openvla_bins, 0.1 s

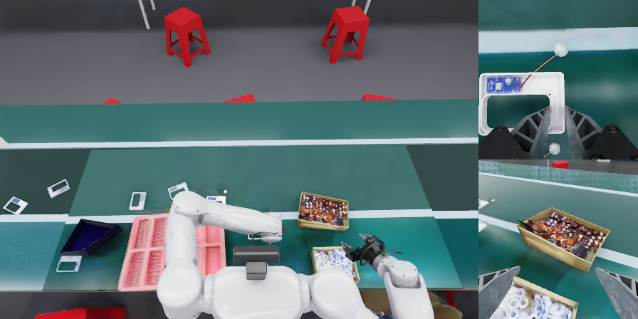R 444 315 1159, -30 -27 91, 93 -30 22, 82. L 125 329 1297, 2 33 94, 100 -1 -2, 16. Camera 1316, -2 -56 -83

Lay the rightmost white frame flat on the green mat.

128 128 128 128 128 128 253 127 132 138 129 127 126 0
